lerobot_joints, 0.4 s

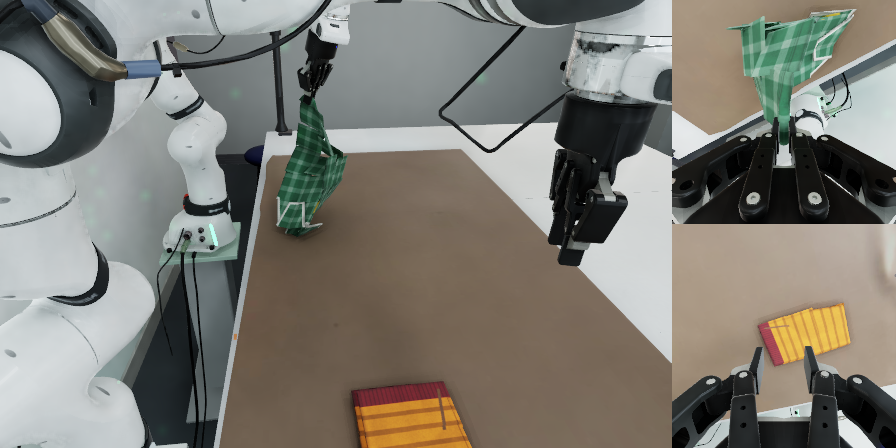R joints -25 5 24 -86 -3 90 16, 581 -418 340, 0 0 -100, -27 -96 0, 40. L joints -13 -27 -10 -115 2 73 16, 312 306 340, -25 19 -95, -55 -83 -2, 12. Camera 297 -800 595, 7 87 -49, 100 -8 0
{"right_j1.pos": -25.3, "right_j2.pos": 5.0, "right_j3.pos": 24.4, "right_j4.pos": -85.8, "right_j5.pos": -2.7, "right_j6.pos": 90.2, "right_j7.pos": 15.7, "right_grip.pos": 45, "left_j1.pos": -13.1, "left_j2.pos": -26.9, "left_j3.pos": -10.1, "left_j4.pos": -115.5, "left_j5.pos": 2.1, "left_j6.pos": 72.9, "left_j7.pos": 15.5, "left_grip.pos": 14}

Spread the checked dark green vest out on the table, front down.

{"right_j1.pos": -25.3, "right_j2.pos": 5.0, "right_j3.pos": 24.4, "right_j4.pos": -85.8, "right_j5.pos": -2.7, "right_j6.pos": 90.2, "right_j7.pos": 15.7, "right_grip.pos": 46, "left_j1.pos": -18.1, "left_j2.pos": -21.7, "left_j3.pos": -17.2, "left_j4.pos": -95.7, "left_j5.pos": 4.7, "left_j6.pos": 53.6, "left_j7.pos": 21.8, "left_grip.pos": 0}
